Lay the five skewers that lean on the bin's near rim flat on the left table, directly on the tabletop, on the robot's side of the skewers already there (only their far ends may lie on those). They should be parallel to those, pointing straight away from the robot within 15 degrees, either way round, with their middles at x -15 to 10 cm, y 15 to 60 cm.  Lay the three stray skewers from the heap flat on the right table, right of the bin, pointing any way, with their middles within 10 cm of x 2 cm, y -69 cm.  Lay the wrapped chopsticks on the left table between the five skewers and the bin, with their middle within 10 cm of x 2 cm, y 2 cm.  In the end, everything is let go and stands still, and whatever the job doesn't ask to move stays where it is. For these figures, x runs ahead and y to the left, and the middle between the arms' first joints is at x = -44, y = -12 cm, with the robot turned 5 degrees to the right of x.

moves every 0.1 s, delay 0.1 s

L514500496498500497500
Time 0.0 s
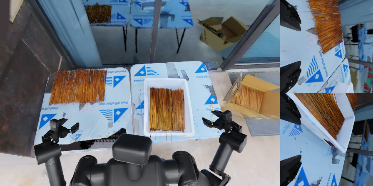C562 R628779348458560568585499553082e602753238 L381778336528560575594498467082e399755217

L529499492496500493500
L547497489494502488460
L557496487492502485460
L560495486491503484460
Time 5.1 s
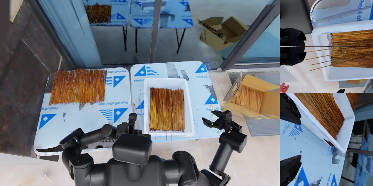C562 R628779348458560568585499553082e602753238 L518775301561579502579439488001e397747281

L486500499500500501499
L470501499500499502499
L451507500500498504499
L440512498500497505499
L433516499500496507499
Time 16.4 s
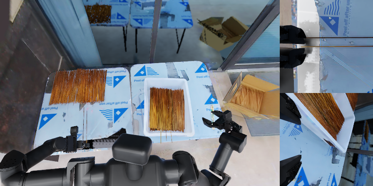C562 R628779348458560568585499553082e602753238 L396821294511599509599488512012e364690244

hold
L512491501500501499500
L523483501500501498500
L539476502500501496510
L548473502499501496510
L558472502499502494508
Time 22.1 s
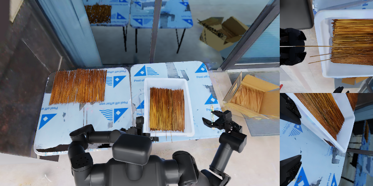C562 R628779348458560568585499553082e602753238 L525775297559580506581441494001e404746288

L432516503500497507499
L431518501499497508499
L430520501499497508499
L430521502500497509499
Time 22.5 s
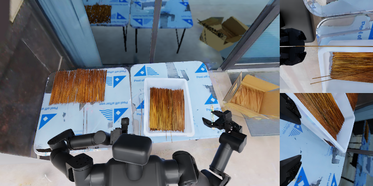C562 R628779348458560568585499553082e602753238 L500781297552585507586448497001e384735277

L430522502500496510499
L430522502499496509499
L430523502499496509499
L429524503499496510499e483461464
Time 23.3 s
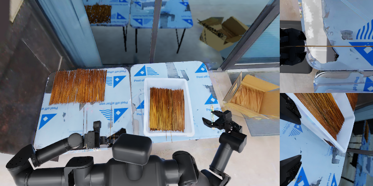C562 R628779348458560568585499553082e602753238 L444800298528596510596472506001e364703248

L431529500499496509499
L431530499499497508499
L438529499499498506499
L446528499499498505499
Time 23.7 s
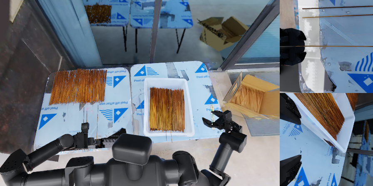C562 R628779348458560568585499553082e602753238 L414813298516598510598483510001e364696243

L463523498499498504499
L476518498499499503499e500501505
L491510499499500501514e500501505
L497505499500500500511
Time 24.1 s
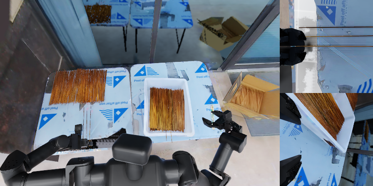C562 R628779348458560568585499553082e602753238 L403820297511599509598487512002e364695243

L501502500500500500509
hold
hold
hold
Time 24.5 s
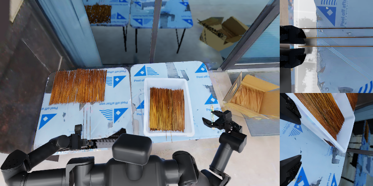C562 R628779348458560568585499553082e602753238 L402820297511599509599488512012e364696244

hold
L512492500500500499500
L524484500499500498500
L542476501500501496510
L552473503500502495510
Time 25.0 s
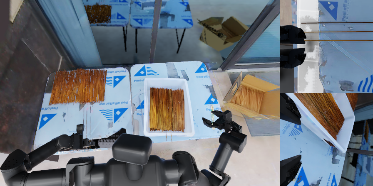C562 R628779348458560568585499553082e602753238 L411815297513599508598486512014e364697245

L562472502499502494508
L564472503499502493500
L566473503499502492500
L565474503499502492500
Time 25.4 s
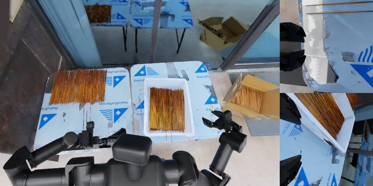C562 R628779348458560568585499553082e602753238 L436804297522597505597477511021e365704249

L567475503499502492500
L567476502499502491500
L568476502498502490500
L566476501498502491500e525555524
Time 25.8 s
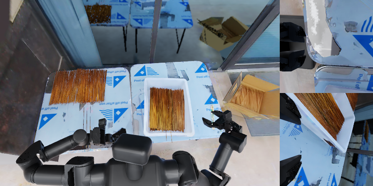C562 R628779348458560568585499553082e602753238 L463795298534594501594467510022e370720258

L567476501499502491500e532557525
L569478499498502490500
L568478499497503491500
L567479500497502492500
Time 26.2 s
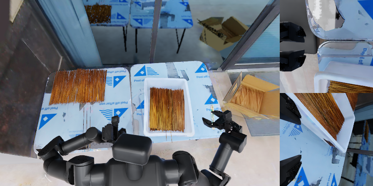C562 R628779348458560568585499553082e602753238 L490786299545589497589456508022e384740270

L566480500498502492500
L566481500499502492500e548518535
L566482501499502493500e549510537
L566483501499502494500
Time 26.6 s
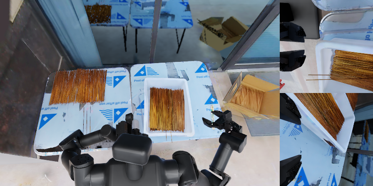C562 R628779348458560568585499553082e602753238 L518778300554584494584446508022e404750282

L562486500499502495500
L558489500499501496500
L545494501499501497500e534492523
L533498500e522486522
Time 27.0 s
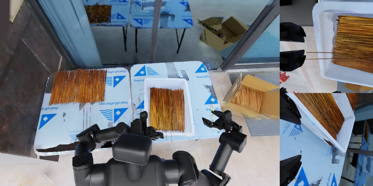C562 R628779348458560568585499553082e602753238 L541774300561579491580440508022e421752292

L515501502
L505500499
hold
hold
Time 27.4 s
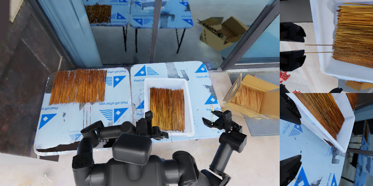C562 R628779348458560568585499553082e602753238 L545774301560579491580440507022e426750296

hold
L506511500
L512522499
L513524497
L512520496e506499502
L507510497500500500478e502497504
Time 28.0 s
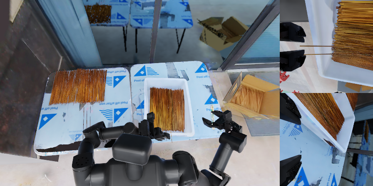C562 R628779348458560568585499553082e602753238 L550782300560579491580440508022e428751296

L501503499501500500478
L500500500501500499486
hold
hold
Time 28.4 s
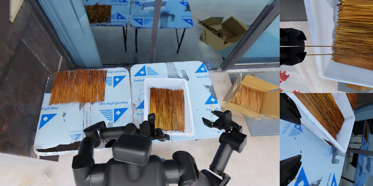C562 R628779348458560568585499553082e602753238 L551783300561579491580440507001e428750297

hold
L499494500504500500499
L498488501507500500499
L492479502513500499499
L487474504517500498499
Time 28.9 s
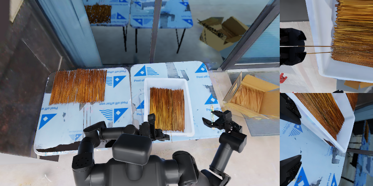C562 R628779348458560568585499553082e602753238 L549778301561579500579439501001e427749297

L491484501510500499499e490490508
L497495501e496492507
hold
hold
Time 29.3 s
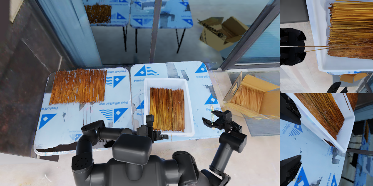C562 R628779348458560568585499553082e602753238 L547774301561579507579439496001e424747299

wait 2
L485499500
L470497500500500502499
L453499501500499504499
L444502500500498504499
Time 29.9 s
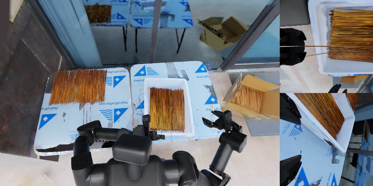C562 R628779348458560568585499553082e602753238 L538774301560580507580441496001e417745297

L436508501500498506499
L434512499500498507499
L434514500500497507499
L434517500499497507499
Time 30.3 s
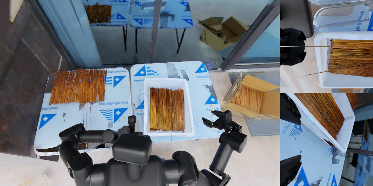C562 R628779348458560568585499553082e602753238 L509778300551586509586449499001e392737286

L435519500499497508499
L435520500500497508499
L435521499500497508499
L434522500499497509499
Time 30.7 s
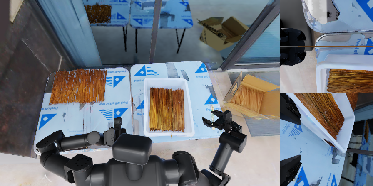C562 R628779348458560568585499553082e602753238 L482786299541591510591458502001e375724270

L435523500499497509499
L435525501499497509499
L434527500499497509499
L434527499499497509499
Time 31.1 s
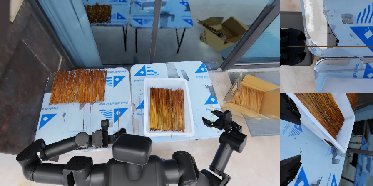C562 R628779348458560568585499553082e602753238 L456796298530595510595469506001e366710255

L435528498499497509499
L436529499499497509499
L437531498499497508499
L438532498499498507499
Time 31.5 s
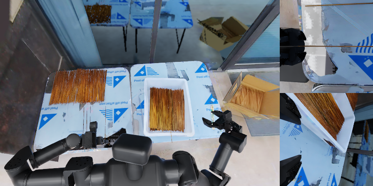C562 R628779348458560568585499553082e602753238 L431807298519598510598480510001e364701246

L444530497499498506499
L452528497499498505499e500492499
L467522496499499503499e500496502
L478518497
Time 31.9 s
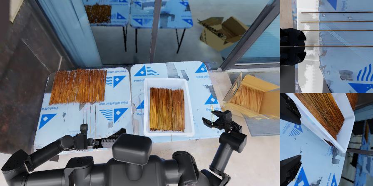C562 R628779348458560568585499553082e602753238 L412818297513599510598486512001e364698244

L490510498500500501514
L496505499500500501511
L500503498499500500509
L500502499
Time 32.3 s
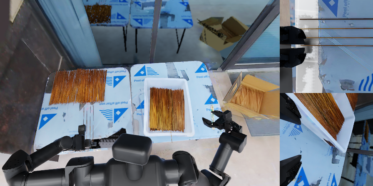C562 R628779348458560568585499553082e602753238 L409820297512599510598487512010e364698244

hold
hold
hold
L513492499
L525483500500501499500
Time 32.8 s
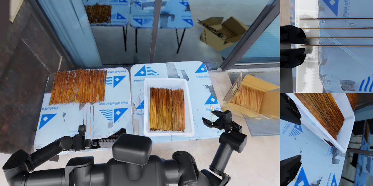C562 R628779348458560568585499553082e602753238 L410820296511599509598488513012e364699245

L545475502500501495510
L553472503500501495510
L563472502499502494508
L566473502499502493500
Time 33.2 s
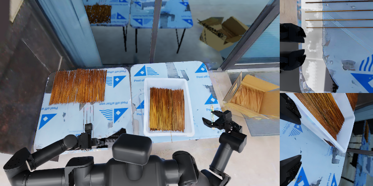C562 R628779348458560568585499553082e602753238 L427811296516598507598483512020e364702247

L567473503499501492500
L566474502499501492500
L567474501499502491500
L568475501499502491500
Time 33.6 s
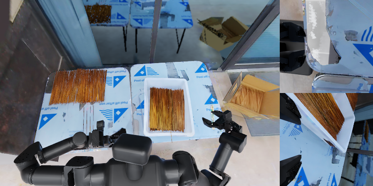C562 R628779348458560568585499553082e602753238 L454801297526596504596474511022e367714255

L568476501498502491500e525551526
L568476500498502491500e532553526
L569477499498501490500
L568478500498501490500
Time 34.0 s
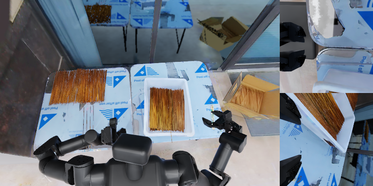C562 R628779348458560568585499553082e602753238 L485790298539592501592461510022e380735269

L567478500498501491500
L567479500498502492500
L568480499498502492500
L567481500498501492500e553513533
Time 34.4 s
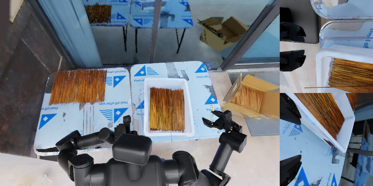C562 R628779348458560568585499553082e602753238 L509783298549587497587452510022e397747280

L567482500498501493500e553505533
L566483500499502494500
L563485499499502495500
L559488500500501495500
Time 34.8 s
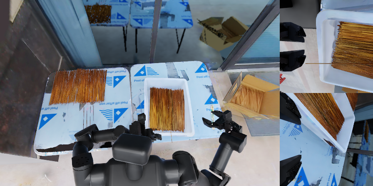C562 R628779348458560568585499553082e602753238 L540775298558581493582443510022e420751293

L546493501500500497500e536489520
L534498500500500498500e525485519
L516500502
L505501500
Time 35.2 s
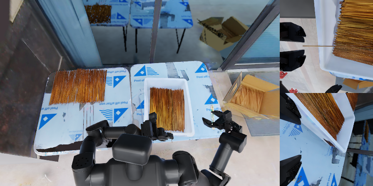C562 R628779348458560568585499553082e602753238 L554773299561579493579440510022e433749299

hold
hold
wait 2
L506510499
L512521498
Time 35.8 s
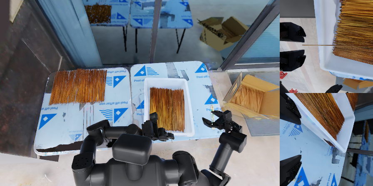C562 R628779348458560568585499553082e602753238 L555774299561579494579440510022e434749299

L513524497
L512520496e508499502
L506511498500500500478e504497503
L500504500500500501478
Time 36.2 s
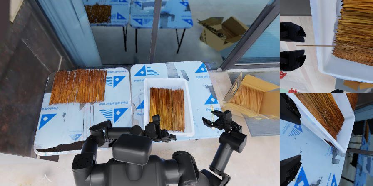C562 R628779348458560568585499553082e602753238 L560782298561579494579440510015e436749299

L500500501500499501486
hold
hold
hold
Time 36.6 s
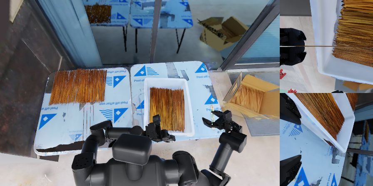C562 R628779348458560568585499553082e602753238 L560782298561579494579440511002e437749299

L498495500504500500499
L497489501508500499499
L492479501513501499499
L486474503517500500499e492485512
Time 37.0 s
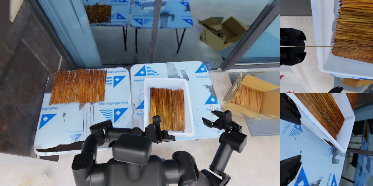C562 R628779348458560568585499553082e602753238 L558778299560580503580439504002e436748300

L491482502511500499499e494488510
L497495500503501500499
hold
hold
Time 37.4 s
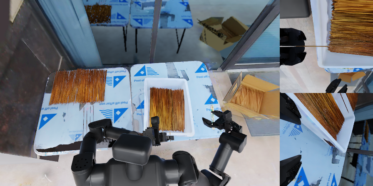C562 R628779348458560568585499553082e602753238 L556773299561579510579439498002e433745302

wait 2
L485498500
L471496501500499501499
L452500502500498504499
L442503501499499505499
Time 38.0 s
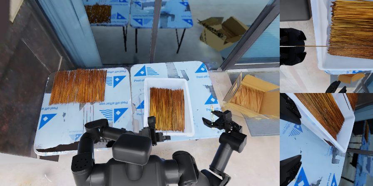C562 R628779348458560568585499553082e602753238 L547773299559580510580441499002e426744301

L435509502499499506499
L433512503500498506499
L432515502500498507499
L433517501499498507499
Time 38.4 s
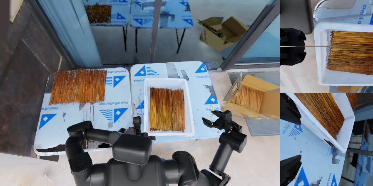C562 R628779348458560568585499553082e602753238 L517778299551586511586449501002e401738293

L434518501499497507499
L434520501499497508499
L434521500499498509499
L434522501499498509499
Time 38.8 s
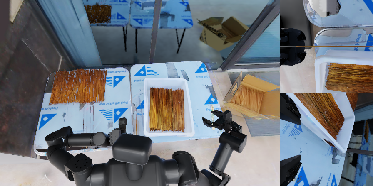C562 R628779348458560568585499553082e602753238 L490786299540591511591459504002e380727278

L435523502499497508499
L434525502499497509499
L434527502499497509499
L435527502499497509499
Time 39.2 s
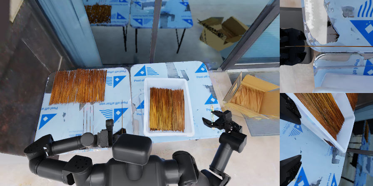C562 R628779348458560568585499553082e602753238 L464795299530595511595470507002e369715262

L434528501499497509499
L435529500499498508499
L435531499499498507499
L436532499499498507499
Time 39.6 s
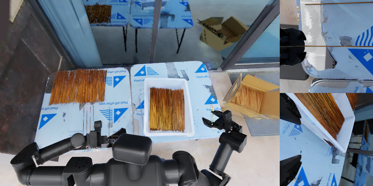C562 R628779348458560568585499553082e602753238 L441805300520597511597479509002e365707251

L444531499499498506499
L452529499499498505499
L467522498499499503499
L478517497
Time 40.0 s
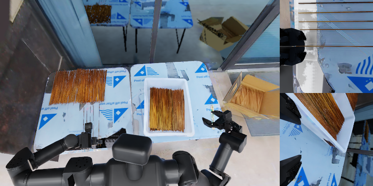C562 R628779348458560568585499553082e602753238 L420817300513599510598486512002e364703246

L490510497499500501514
L495506497499500501511
L500503498499500500508
L500502498
